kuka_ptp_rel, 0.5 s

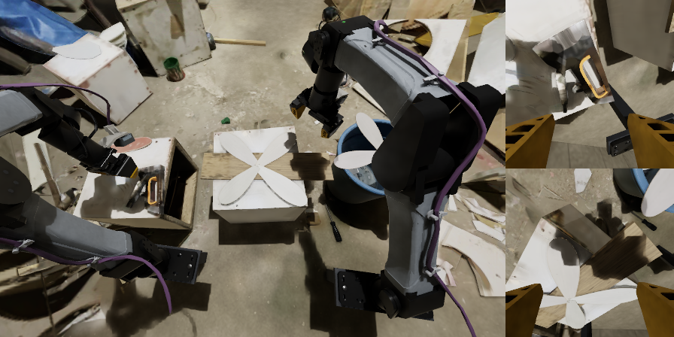R joints 22 137 128 -84 -3 62, 419 -103 127, -6 3 -100, -65 -76 2, 85. L joints 39 105 73 -74 7 47, 218 428 113, -13 -26 -96, -10 -95 28, 68. Camera 59 0 600, 39 11 -92, 12 -99 -6

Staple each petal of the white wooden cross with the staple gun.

R: GRIP(86.4)
L: PTP_REL {A1 0.04, A2 -0.43, A3 -0.20, A4 -0.07, A5 0.13, A6 0.11}
L: GRIP(67.0)
